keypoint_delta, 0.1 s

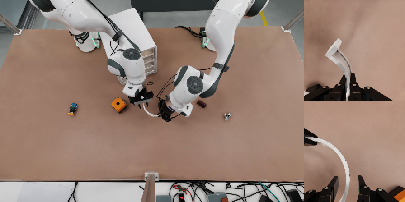R -64 781 254, 8 95 -31, -96 -1 -28, 40. L 34 781 195, -32 94 -10, 28 0 -96, 8. Camera 933, -2 94 34, 100 2 0

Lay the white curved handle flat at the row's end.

R500501495508498498500499495 L500500500498500508502500492
